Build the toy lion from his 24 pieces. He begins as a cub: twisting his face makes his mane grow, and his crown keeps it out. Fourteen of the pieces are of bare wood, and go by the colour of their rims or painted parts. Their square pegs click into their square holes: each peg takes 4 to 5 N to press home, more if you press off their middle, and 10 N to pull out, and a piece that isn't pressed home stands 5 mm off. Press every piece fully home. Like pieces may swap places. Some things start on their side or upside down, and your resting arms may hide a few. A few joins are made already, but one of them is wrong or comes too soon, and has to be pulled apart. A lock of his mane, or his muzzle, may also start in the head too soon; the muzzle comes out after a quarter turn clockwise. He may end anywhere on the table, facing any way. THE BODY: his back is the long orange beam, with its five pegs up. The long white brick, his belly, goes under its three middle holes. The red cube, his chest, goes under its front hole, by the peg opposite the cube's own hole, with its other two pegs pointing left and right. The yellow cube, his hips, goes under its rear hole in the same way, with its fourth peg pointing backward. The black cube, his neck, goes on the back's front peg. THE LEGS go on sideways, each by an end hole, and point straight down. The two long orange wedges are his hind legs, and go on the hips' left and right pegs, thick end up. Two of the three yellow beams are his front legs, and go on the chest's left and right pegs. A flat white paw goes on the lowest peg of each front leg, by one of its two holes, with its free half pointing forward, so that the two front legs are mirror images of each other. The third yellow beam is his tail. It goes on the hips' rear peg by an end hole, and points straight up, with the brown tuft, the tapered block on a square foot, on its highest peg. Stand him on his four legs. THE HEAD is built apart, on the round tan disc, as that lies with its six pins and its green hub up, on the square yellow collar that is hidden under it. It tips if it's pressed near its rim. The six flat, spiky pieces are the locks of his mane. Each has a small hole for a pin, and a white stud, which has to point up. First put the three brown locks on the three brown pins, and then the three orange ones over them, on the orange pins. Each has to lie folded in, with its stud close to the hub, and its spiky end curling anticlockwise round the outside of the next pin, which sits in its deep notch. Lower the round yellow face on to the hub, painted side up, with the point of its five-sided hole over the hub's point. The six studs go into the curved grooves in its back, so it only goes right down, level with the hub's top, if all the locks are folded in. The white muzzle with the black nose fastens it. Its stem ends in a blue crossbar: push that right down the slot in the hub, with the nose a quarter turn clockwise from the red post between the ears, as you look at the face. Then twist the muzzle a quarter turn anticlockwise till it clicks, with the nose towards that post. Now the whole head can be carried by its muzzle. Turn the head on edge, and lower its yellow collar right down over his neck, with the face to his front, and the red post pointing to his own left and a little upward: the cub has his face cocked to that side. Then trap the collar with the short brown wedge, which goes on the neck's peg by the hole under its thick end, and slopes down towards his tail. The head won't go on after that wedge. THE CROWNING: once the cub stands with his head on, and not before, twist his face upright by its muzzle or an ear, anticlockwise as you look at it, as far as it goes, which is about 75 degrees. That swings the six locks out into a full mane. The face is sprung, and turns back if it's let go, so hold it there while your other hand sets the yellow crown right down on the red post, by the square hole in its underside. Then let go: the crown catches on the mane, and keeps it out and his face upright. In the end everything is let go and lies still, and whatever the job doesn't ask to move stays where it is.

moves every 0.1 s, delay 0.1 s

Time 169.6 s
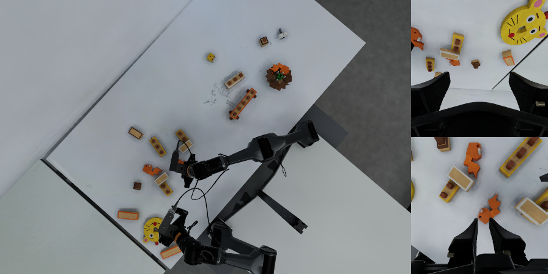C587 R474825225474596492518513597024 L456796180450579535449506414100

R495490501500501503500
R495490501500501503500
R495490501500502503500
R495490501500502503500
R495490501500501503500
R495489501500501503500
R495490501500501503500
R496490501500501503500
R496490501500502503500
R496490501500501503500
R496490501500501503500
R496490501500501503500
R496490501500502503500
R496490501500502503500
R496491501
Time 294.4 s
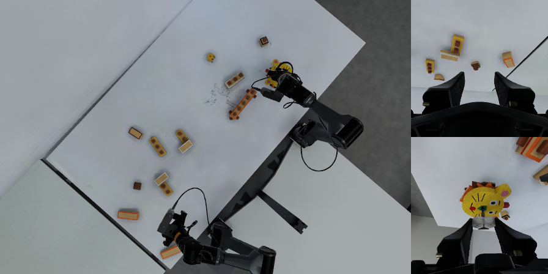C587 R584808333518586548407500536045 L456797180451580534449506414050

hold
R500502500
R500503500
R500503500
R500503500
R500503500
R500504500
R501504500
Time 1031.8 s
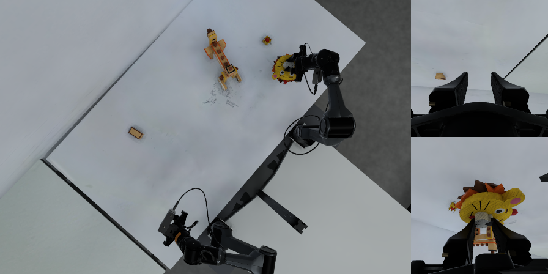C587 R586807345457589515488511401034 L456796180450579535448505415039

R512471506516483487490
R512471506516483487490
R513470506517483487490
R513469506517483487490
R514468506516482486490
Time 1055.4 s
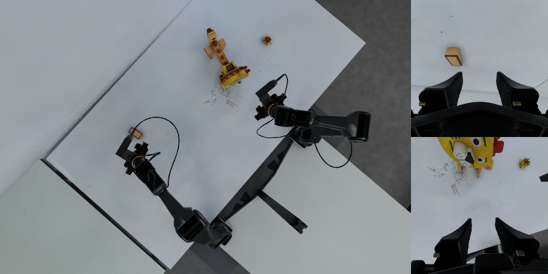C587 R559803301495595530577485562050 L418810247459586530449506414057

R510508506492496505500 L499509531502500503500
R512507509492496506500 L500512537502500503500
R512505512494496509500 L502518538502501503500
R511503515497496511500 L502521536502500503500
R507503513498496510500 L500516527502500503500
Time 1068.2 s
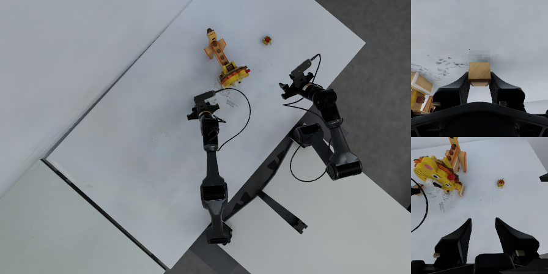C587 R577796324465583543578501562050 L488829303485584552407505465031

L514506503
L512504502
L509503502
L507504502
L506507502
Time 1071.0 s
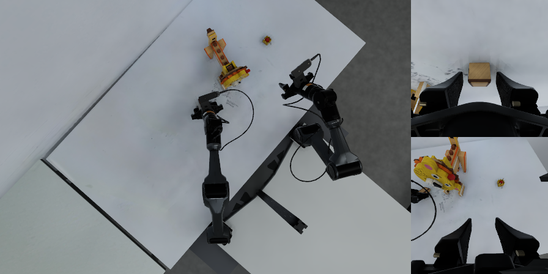C587 R577796324465583543578501562050 L492833304486584552406505467055

hold
L500484498
L501470495
L501468495501501500500
L499459495502500500500
L496455495
L495459494
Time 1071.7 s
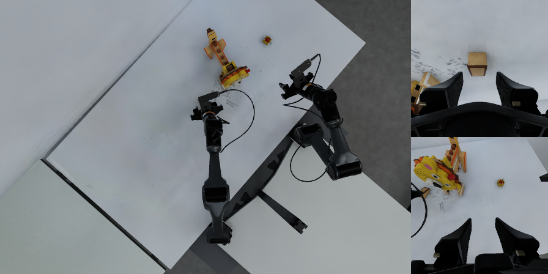C587 R577796324465583543578501562050 L492825302486584552406505467056

L485463489500498499500
L475468484500496499500
L473473483500496499500
R489497501496500501500 L467476480500495500500
R478495502492499501500 L466481477499495500500
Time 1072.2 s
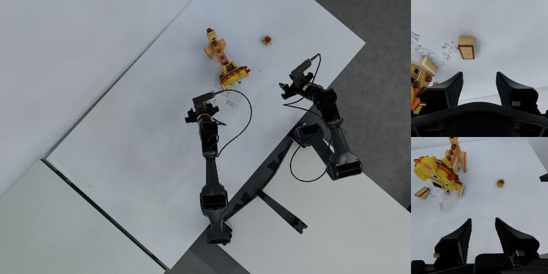C587 R577796323464583542578501563050 L486812298485584552407505464056

R472491503490499502500 L466483475499495499500
R468492502489500500500 L465483473499495499500
R464493499489500499500 L465482472499495499500
R462493498489501499500 L466483471499495499500
R462495497489502498500 L468483469499495499500
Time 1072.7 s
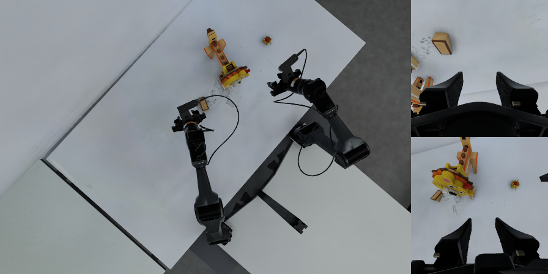C587 R563794323462588529576512564050 L472806288482585550410505458056

R461494494491502498500 L469484468499494499500
R461495493491502497500 L470484467500494499500
R462497491493502497500 L472484466500495499500
R462498489494502497500 L473484464500495500500
R462498487494503497500 L474484464500495500500
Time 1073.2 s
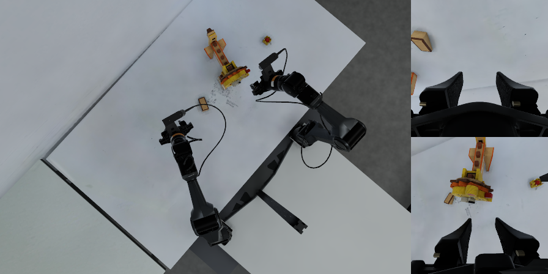C587 R543793319464592516577519561050 L459799274478585548413506450056

R463498485495503497500 L475484463500495499500
R464499483496504496500 L477485462500495499500
R466499482497504496500 L478486461500495499500
R467500481498504497500 L480487460500494499500
R468502481499504497500 L482487459500494499500
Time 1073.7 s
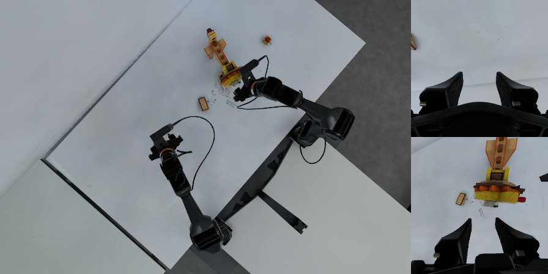C587 R529793311468594511579520558050 L450794260475585547417506445056

R469502481499505497500 L484487459500494499500
R470508486501507496500 L486488458500495500500
R472512490503509495500 L487488457500495500500
R473516494504509495500 L488489457500494499500
R473520498506511495500 L491489456500494499500
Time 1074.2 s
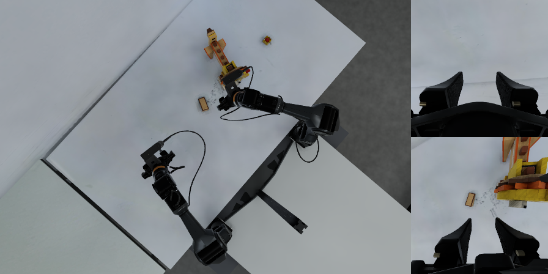C587 R515798303473596513583516553050 L443789243471585545422506438056

R473524501508512495500 L494490455501494499500
R473525503509512496500 L495491455501494500500
R473526502510512497500 L498492455501494500500
R473525501511511498500 L500493455501494500500
R473525500511510499500 L502493456501494500500
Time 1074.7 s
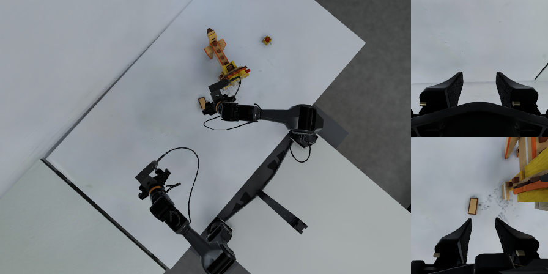C587 R503812302484595526591504541050 L441785223467584543428507431056

R476524501510509501500 L505494456501494500500
R480523502509507501500 L507495456501494500500
R482522502508506502500 L509496456501494500500
R487511503506504502500 L512498457501494501500
R492502504504502502500 L515499458501493501500
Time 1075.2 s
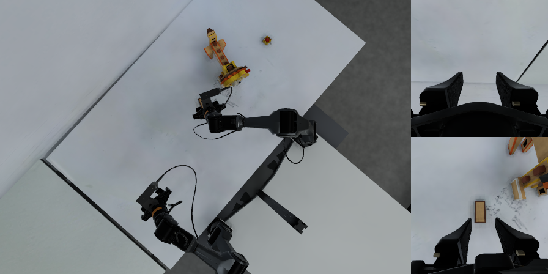C587 R496823301487592536594500533050 L443783206462583541434507425056

R495495505503501502500 L516500459501493501500
R497493505502501502500 L519503461501493501500
R497494504 L522506462501493502500
R498494504 L522507466501493502500
R498494504 L519513474502494502500
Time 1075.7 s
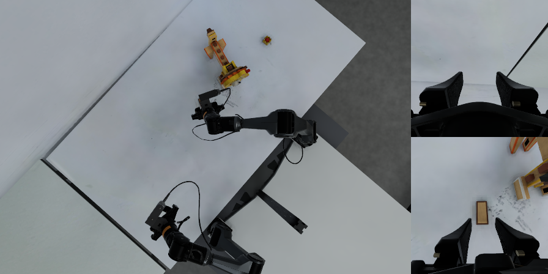C587 R495824301487592538595500532050 L450784189455581537443506418056

R498495504 L515517481502496501500
R498495504 L511518487501497501500
R498495504 L506511492501498502500
R498495504 L502509496501498502500
R498494504 L500509498
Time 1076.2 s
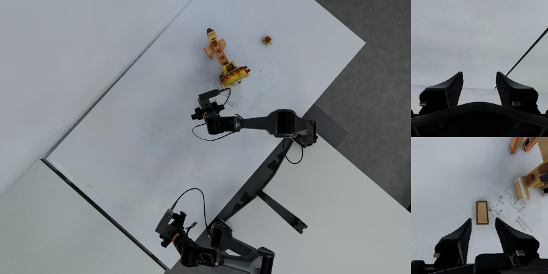C587 R495824301487592538595500532050 L456791181453581535447505415056

R498495504 L499509499
R499496504 L499507499
R499496504 L499506500
R500496504 L499506500
R500496504 L500507500
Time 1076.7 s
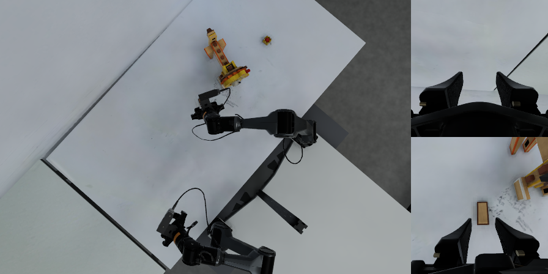C587 R494823301486592538595501532050 L456795181452581535448506415056

R500496504 L500505500
R500497504
R499496504
R500497503 L498498500
R500497503 L498498500
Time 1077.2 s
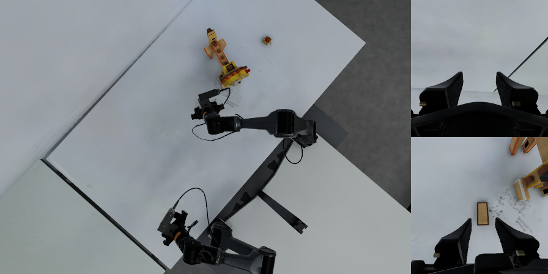C587 R494823301486591538595501532050 L456797181452581535448506415056

R500497503
R500497502
R500497502
R500497502
R500497502
R500497502
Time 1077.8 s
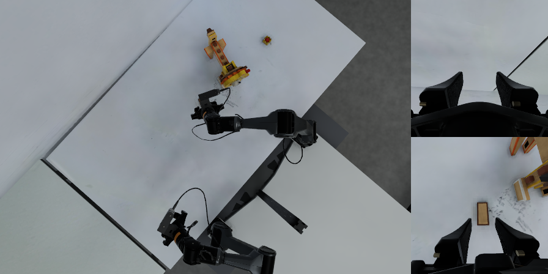C587 R494823301486591538595501532050 L456797181452580535448506415056

R499498502
R499498502
R499498502
R500498502
R500498502
R500499502
hold
R500498501
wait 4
R500508503
R500515505
R500520505
R501521504
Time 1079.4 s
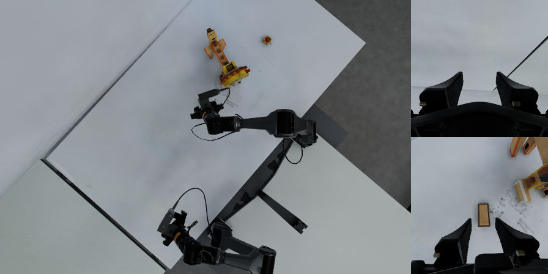C587 R493824302485591539595502532050 L456797181451580535448506415056

R502519504
R502516504
R502512503
R503512503
R503513503
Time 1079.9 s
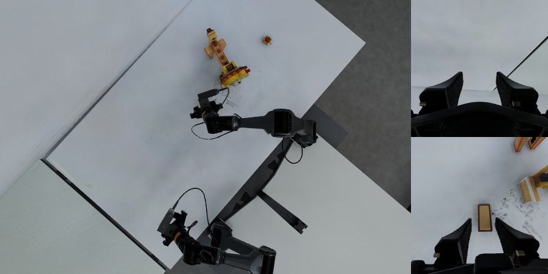C587 R493828303485591539595502532050 L456797181451580535448506415056

R503513502
R503513502
R503513502
R503510503
R504509502
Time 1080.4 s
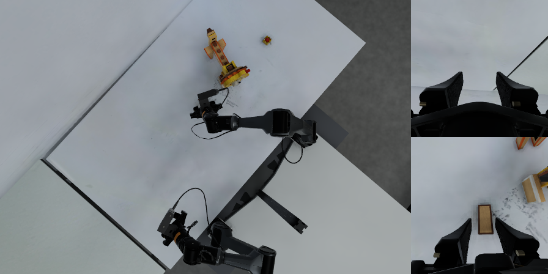C587 R492831304485591539595502532050 L456797181451580535448506415056

R504507502
R504506501
R504506501
R504506501
R504506501
R504506501
R503505501
R502503500
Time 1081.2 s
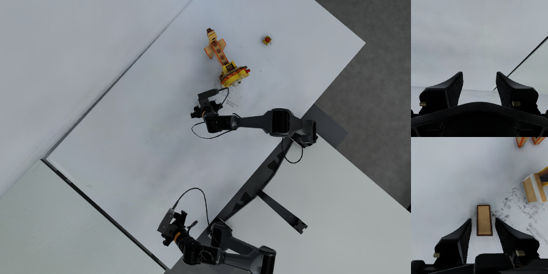C587 R493832304485591539595501532050 L456797181451580535448506415056

hold
hold
hold
hold
R500500500500500499460
R500500500500500499460
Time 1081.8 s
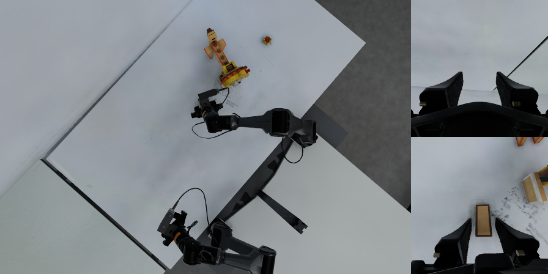C587 R493833304486591539595501532043 L456797181451580535448506415056

R499500500500500500464
R499499500500500500470
R499499500500500500470
R499499500500500500470
R497483502500499501490
R495467505501498502490
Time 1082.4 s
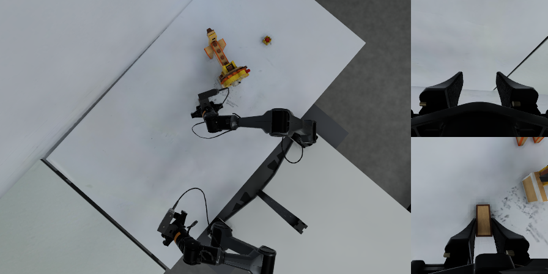C587 R493833304486591539595501532031 L456797181451580535448506415056

R490452513503495503490
R487441521504492505490
R486437528506490506490
R486436532508489506490
R489435533509489505490
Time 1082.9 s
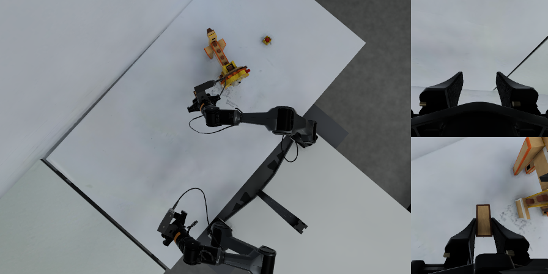C587 R488816311478588542591503541031 L456797181451580535448506415056

R492434533510488505490
R497434533511489505490
R501435533511490505490
R511444533508493503490
R521454534505496500490
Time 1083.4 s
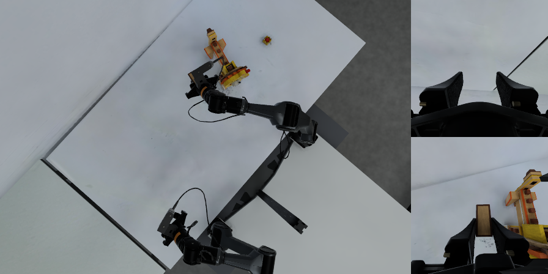C587 R485793326467580550584501554031 L456797181451580535448506415056

R531471530499499497490
R537485525495501496490
R537492520493502496490
R539496516492503496490
R540499513491503496490
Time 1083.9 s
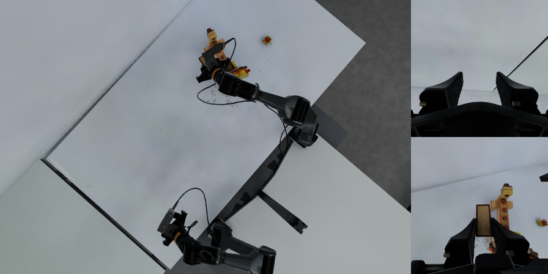C587 R497785339471583549585498553031 L456797181451580535448506415056

R539499511491503496490
R526498506494501498490
R522498502495501499490
R521499500495500499490
R520499499495500499490
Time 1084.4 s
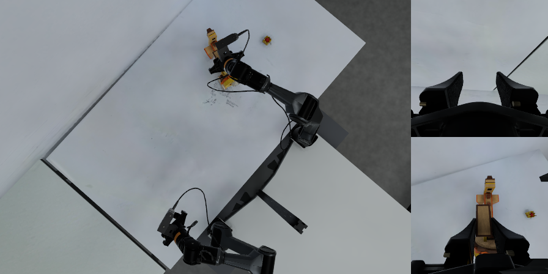C587 R510787344478588542587498548031 L456797181451580535448506415056

R519499499495500500490
R514498499496500500490
R510499496
R507500494
R506501494499500502490
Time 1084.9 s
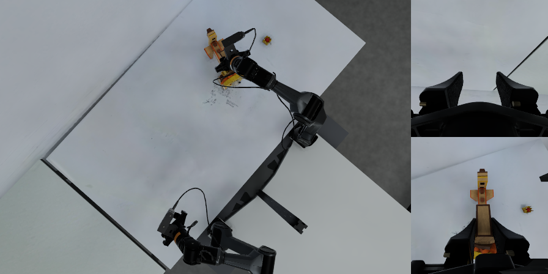C587 R517789344482591537588499547031 L456797181451580535448506415056

R504500495
R502500495499500503490
R501498496499500503490
R500496497500500503490
R499494498500500504490
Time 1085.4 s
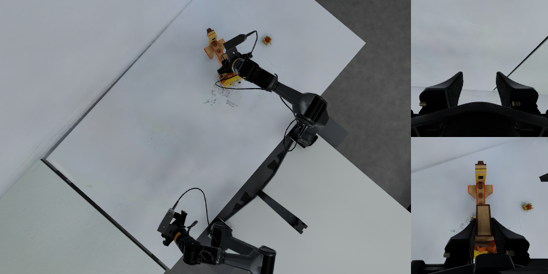C587 R519792343482591536588498548031 L456797181451580535448506415056

R498493498500500504490
R498493498500500503490
R499493498500500503490
R499493498500500503490
R498493498500500503490
R499493498500500503490
R499493498500500503490
R499493498500500503490
R498493498500500503490
R498493498500500503490
